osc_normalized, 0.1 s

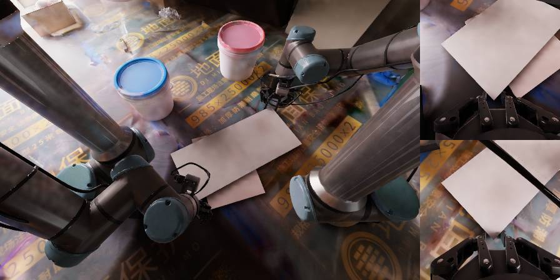R 403 -219 16, -19 5 -98, 28 96 0, 41. L -7 107 14, 19 -5 -98, -28 -96 -1, 41. Camera -64 32 651, 43 3 -90, 2 -100 -2

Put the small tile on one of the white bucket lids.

[0.003, -0.001, 0.003, 0.008, 0.021, 0.000, 0.09, -0.002, 0.001, 0.003, -0.008, -0.026, 0.000, 0.08]
